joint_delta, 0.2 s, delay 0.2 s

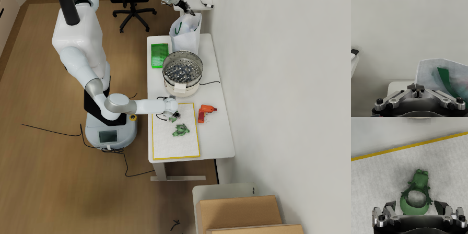R joints 19 37 -86 73 37 -19 -45, 503 -316 41, 7 25 -97, 96 -27 0, 75. L joints 123 42 -62 -75 -124 15 -9, 730 433 300, 73 1 -68, -1 -100 -4, 3. Camera 469 -1011 1415, 4 45 -89, 100 -8 0

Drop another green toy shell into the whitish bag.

R497501501497502506501441 L500500500500500500500497
